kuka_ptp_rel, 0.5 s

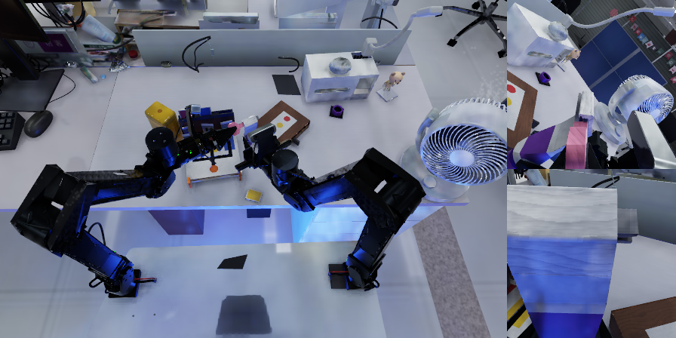R joints 42 99 32 61 14 1, 361 -30 135, 87 47 -14, 48 -88 -1, 32. L joints -27 91 37 55 33 -46, 338 18 202, 49 -87 -1, -57 -33 75, 10. Camera -121 -16 832, 48 -2 -88, -3 -100 1

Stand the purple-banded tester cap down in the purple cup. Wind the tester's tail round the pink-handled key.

R: PTP_REL {A1 -0.20, A2 0.94, A3 0.31, A4 2.97, A5 -0.33, A6 -0.20}
R: GRIP(25.5)
L: PTP_REL {A1 0.01, A2 0.34, A3 -0.16, A4 0.71, A5 0.17, A6 -39.81}
L: GRIP(0.0)
